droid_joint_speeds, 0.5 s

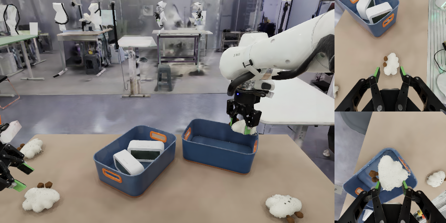R joints 18 23 -11 -90 6 112 67, 658 -297 133, 0 0 -100, -86 -51 0, 61. L joints -22 -23 35 -151 -30 130 110, 418 386 100, 15 -57 -81, -97 -24 -1, 62. Camera -81 -26 556, 90 0 -43, 0 -100 0

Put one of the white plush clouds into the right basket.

[0.03, 0.06, -0.01, 0.08, 0.02, -0.01, 0.19, 0.76, 0.04, -0.02, 0.08, -0.04, 0.00, -0.03, 0.08, 0.25]
